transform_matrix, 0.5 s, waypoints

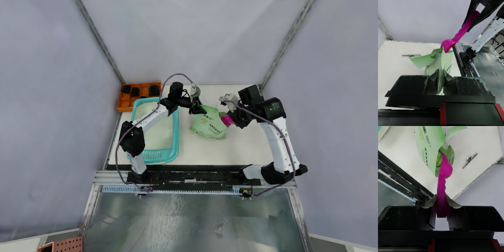R 216 -225 333, 43 21 -88, 73 -65 20, 21. L 322 -70 278, -14 -98 -15, -98 12 15, 11. Camera -162 -7 970, 49 3 -87, 2 -100 -3
right matrix: 0.532 0.729 0.431 0.216 0.726 -0.655 0.210 -0.225 0.435 0.202 -0.877 0.333; gripper: 0.021
left matrix: 0.132 -0.981 -0.139 0.322 -0.164 0.117 -0.980 -0.070 0.978 0.152 -0.145 0.278; gripper: 0.011

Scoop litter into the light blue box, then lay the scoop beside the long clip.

right matrix: 0.681 0.696 0.230 0.256 0.617 -0.713 0.331 -0.213 0.394 -0.084 -0.915 0.297; gripper: 0.000
left matrix: 0.107 -0.985 -0.136 0.323 -0.164 0.117 -0.980 -0.071 0.981 0.127 -0.149 0.277; gripper: 0.000
